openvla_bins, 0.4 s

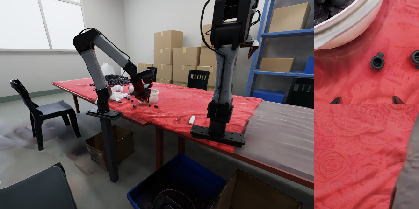R 399 -241 686, 23 68 70, 91 10 -39, 98. L -77 -26 888, 21 59 78, 90 19 -39, 36. Camera 331, -1 -94 -34

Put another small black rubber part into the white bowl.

128 128 128 128 128 128 255 130 134 134 133 123 119 96
